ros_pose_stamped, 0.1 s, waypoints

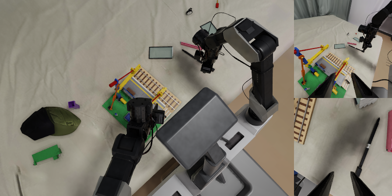R 278 -345 96, -15 5 -99, 49 -87 -12, 32. L 295 2 297, 29 -56 -78, -77 -62 15, 32. Camera 207 104 1060, 15 -14 -98, -67 -74 0
right_pose: {position: {x: 0.2782, y: -0.3451, z: 0.0963}, orientation: {x: -0.963, y: -0.256, z: 0.068, w: 0.045}}
right_gripper: {position: 0.0319}
left_pose: {position: {x: 0.2955, y: 0.0017, z: 0.2971}, orientation: {x: 0.859, y: -0.386, z: 0.263, w: 0.207}}
left_gripper: {position: 0.0322}

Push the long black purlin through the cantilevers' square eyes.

right_pose: {position: {x: 0.2686, y: -0.3990, z: 0.0656}, orientation: {x: -0.983, y: -0.132, z: 0.129, w: -0.003}}
right_gripper: {position: 0.0320}
left_pose: {position: {x: 0.2996, y: -0.0150, z: 0.2770}, orientation: {x: 0.822, y: -0.503, z: 0.228, w: 0.136}}
